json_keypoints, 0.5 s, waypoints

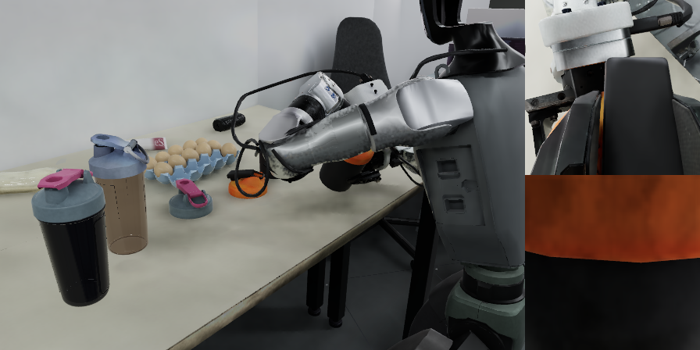R 247 -52 76, 30 95 -4, 85 -25 46, 78. L 192 -62 152, -17 -79 -58, -74 50 -46, 29. Camera -230 706 411, 63 -68 -37, -73 -68 0
{"right": {"points": [210.7, -165.8, 80.9, 205.1, -39.3, 53.0, 288.8, -63.8, 98.4]}, "left": {"points": [212.5, 33.8, 221.7, 173.7, -49.3, 140.5, 209.9, -73.7, 163.1]}}

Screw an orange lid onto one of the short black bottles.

{"right": {"points": [221.2, -168.9, 91.1, 218.9, -48.9, 62.8, 268.2, -54.9, 90.8]}, "left": {"points": [215.5, 29.4, 225.6, 181.8, -52.5, 144.0, 194.6, -64.7, 153.4]}}
